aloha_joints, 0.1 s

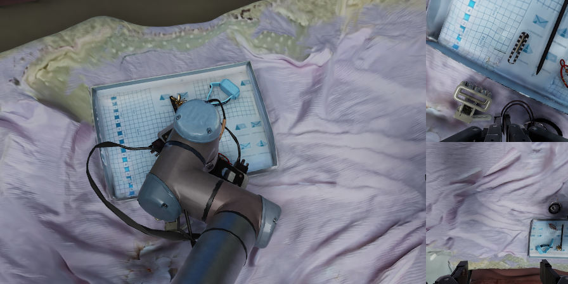R joints 45 -127 111 -94 -69 -40, 375 -333 456, 48 2 -88, 0 100 2, 88. L joints 53 -66 102 -119 -90 116, 522 48 94, -11 6 -99, 45 -89 -11, 6. Camera 126 94 1396, 36 -8 -93, -21 -98 0
[0.922, -1.146, 1.778, -2.078, -1.579, 2.031, 0.07, 0.790, -2.216, 1.940, -1.645, -1.211, -0.703, 1.00]

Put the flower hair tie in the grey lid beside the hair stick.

[1.044, -0.968, 1.491, -2.018, -1.587, 2.335, 0.00, 0.790, -2.216, 1.940, -1.645, -1.211, -0.703, 1.00]
